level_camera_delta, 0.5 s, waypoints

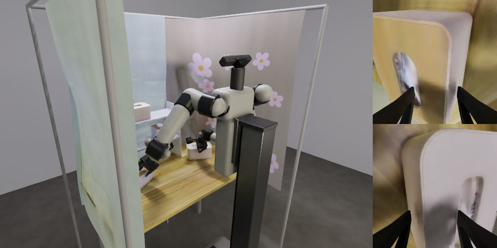R 93 714 1443, -14 90 41, -13 -43 89, 51. L -248 715 1134, -48 87 14, 77 49 -40, 49. Camera 795, 0 34 94, 100 0 0

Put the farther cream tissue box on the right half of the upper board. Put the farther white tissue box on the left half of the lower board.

R499499501500500500487 L502501502500500500484
